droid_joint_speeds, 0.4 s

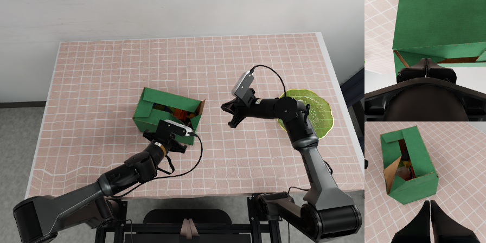R joints 6 74 -66 39 58 -63, 305 -142 249, 38 58 -72, 83 -56 -1, 0. L joints -61 74 -55 37 42 -57, 239 39 205, 64 -31 -71, 44 90 0, 0. Camera -6 1 915, 37 0 -93, -4 -100 -2

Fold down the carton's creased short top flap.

[0.00, 0.00, 0.00, 0.00, 0.00, 0.00, 1.00, -0.04, 0.01, 0.03, 0.05, -0.04, -0.05, 1.00]
